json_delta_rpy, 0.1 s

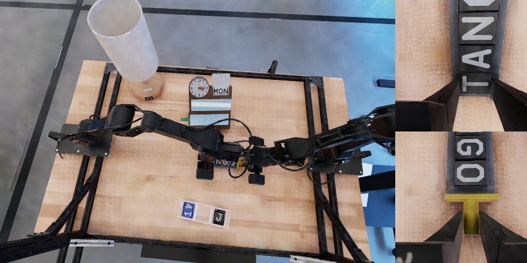R -44 -146 16, 1 50 -86, 100 -1 0, 14. L -43 9 25, 0 -1 -100, -100 1 0, 31. Camera -241 29 905, 34 2 -94, 7 -100 0

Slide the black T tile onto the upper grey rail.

{"right": {"grip": 0.00}, "left": {"position": {"x": 0.5, "y": -1.1, "z": -0.3}, "grip": 0.00}}
